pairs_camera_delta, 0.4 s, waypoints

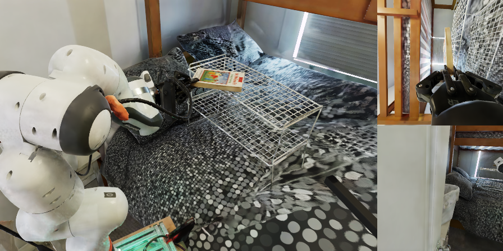R 26 -162 1031, 84 -33 43, 0 80 60, 20. Camera 923, 0 -79 -61

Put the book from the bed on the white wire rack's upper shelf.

position x=+70 y=-19 z=+38 rotation rx=-0.1 ry=-1.4 rz=+0.8 grip=-20
